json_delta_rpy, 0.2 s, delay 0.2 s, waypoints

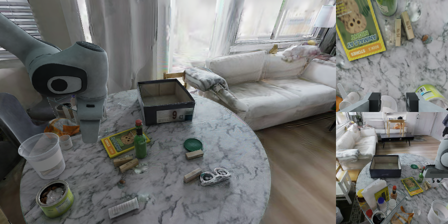R 443 -59 178, -14 14 -98, -61 -79 -3, 28. Camera 216 -516 568, 69 46 -56, 57 -82 3

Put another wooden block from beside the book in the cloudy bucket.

{"arm": {"position": {"x": 32.6, "y": -36.9, "z": -46.1}, "rotation": {"roll": -5.5, "pitch": -4.1, "yaw": 0.5}, "grip": 0.36}}
